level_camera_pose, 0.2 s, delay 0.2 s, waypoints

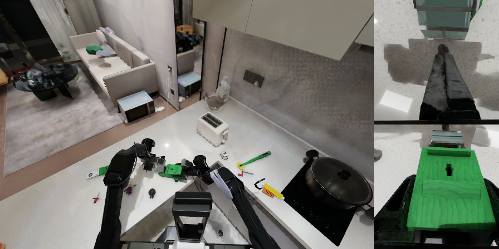R -76 904 479, -95 27 18, 19 0 98, 66. L -216 900 503, 14 98 15, -18 18 -97, 0. Camera 966, 0 72 70, 100 0 0
R481726370405527518519500598066 L446725376514598515482518403000

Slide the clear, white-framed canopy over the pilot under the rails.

R481726370405527518518499598053 L446729377514598515482517403000
